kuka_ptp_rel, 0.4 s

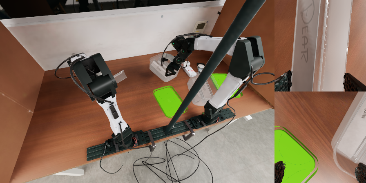R joints 12 95 74 -54 -12 -33, 344 -134 139, 21 28 -94, 74 -67 -3, 82. L joints 22 108 83 -65 25 81, 350 313 115, 17 -39 -90, -86 -50 6, 57. Camera -168 234 667, 59 -16 -79, -26 -96 0

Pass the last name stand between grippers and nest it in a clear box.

R: PTP_REL {A1 0.81, A2 -2.93, A3 -3.83, A4 1.26, A5 -2.27, A6 -3.83}
R: GRIP(82.3)
L: PTP_REL {A1 -7.67, A2 0.27, A3 1.35, A4 -3.10, A5 -0.09, A6 4.00}
L: GRIP(54.0)
